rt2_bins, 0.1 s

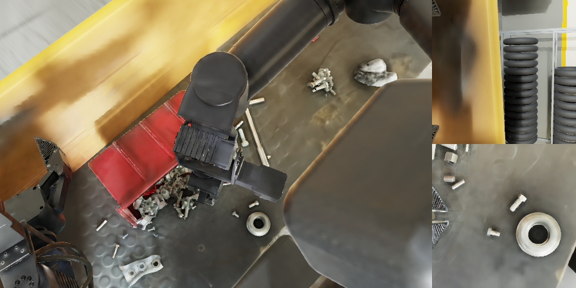R 281 -10 29, 0 -1 -100, -44 90 -1, 10. L 485 225 270, 95 -16 -28, -16 -99 2, 103. Camera 117 129 789, 29 -27 -92, -67 -74 0

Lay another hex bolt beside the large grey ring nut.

0 129 128 130 128 128 128 249 128 128 128 128 128 128 0
